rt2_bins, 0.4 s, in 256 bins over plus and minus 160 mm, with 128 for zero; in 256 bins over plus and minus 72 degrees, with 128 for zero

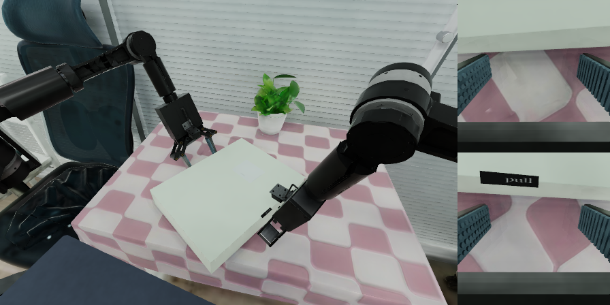R 415 14 26, 28 21 -94, 89 -41 17, 83. L 535 267 23, -3 -40 -91, -88 44 -16, 82. Base. Head 22 40. Camera 104 19 476, 71 28 -64, 36 -93 1

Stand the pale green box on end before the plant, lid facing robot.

0 132 137 128 128 128 128 0 124 121 127 128 128 129 0 128 128 128 128 128
